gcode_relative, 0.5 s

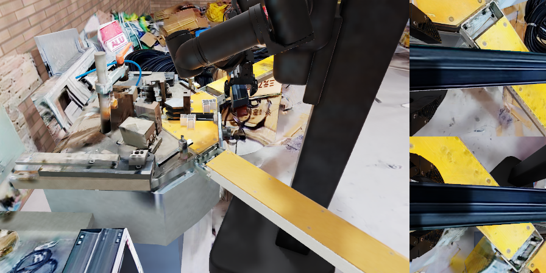R 309 -484 45, -14 30 -94, 94 35 -3, 71. L 182 -161 41, 14 -41 -90, -93 -36 2, 90. Camera -61 952 643, 28 -75 -60, -94 -35 1

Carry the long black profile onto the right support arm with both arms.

T1 G91 G1 X0.0 Y0.0 Z0.0 A0.0 B0.0 C0.0 S49.8
T2 G91 G1 X3.0 Y4.0 Z40.5 A1.1 B0.1 C0.2 S90.8
